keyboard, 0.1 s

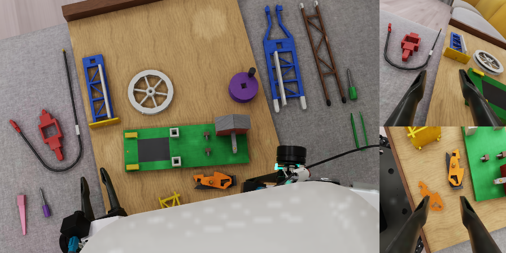R 103 689 24, -51 85 8, 10 -3 99, 34. L -171 728 52, -28 22 93, 86 -37 35, 38. Camera 781, 0 98 20, 100 0 0

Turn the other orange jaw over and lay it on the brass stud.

R> d2 f12 s2 q6
